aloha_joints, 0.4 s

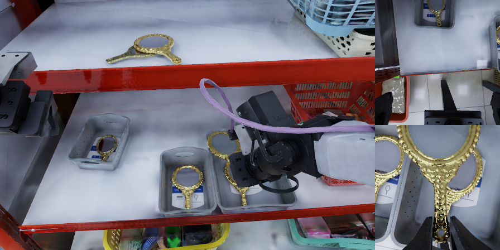R joints 29 71 41 -30 5 9, 265 -96 118, 47 17 -87, 33 -94 -1, 15. L joints 23 61 83 -88 9 20, 190 282 309, 43 1 -90, 2 -100 0, 90. Camera -85 3 567, 75 5 -66, 5 -100 -2
[0.393, 1.066, 1.447, -1.530, 0.153, 0.344, 1.00, 0.513, 1.243, 0.711, -0.522, 0.086, 0.158, 0.17]

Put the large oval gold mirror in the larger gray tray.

[0.393, 1.066, 1.447, -1.530, 0.153, 0.344, 1.00, 0.489, 1.331, 0.683, -0.436, 0.110, 0.207, 0.00]
